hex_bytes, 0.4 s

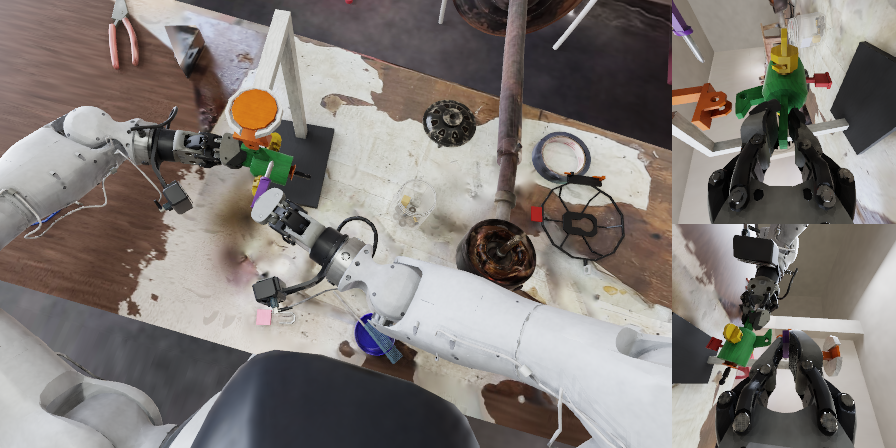R -116 558 193, -82 5 57, -6 -100 0, 6. L -177 643 316, 98 18 -7, -18 98 5, 9. Camera 833, 0 96 27, 100 0 0

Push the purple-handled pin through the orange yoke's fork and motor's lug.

8837C590C78E82F833FFF800800800800800800FFF
